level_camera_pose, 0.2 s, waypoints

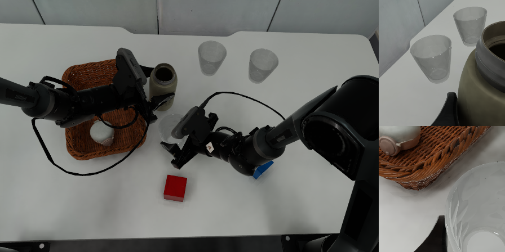R 10 639 314, -67 57 48, 58 -1 81, 79. L -28 548 400, 79 31 53, 51 17 -85, 66. Camera 701, 6 88 47, 100 -7 0
R502660328433557548558499581079 L493637350579531553551517415066

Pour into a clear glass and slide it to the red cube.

R501660328432556548557499582038 L493637350579531553550517415025
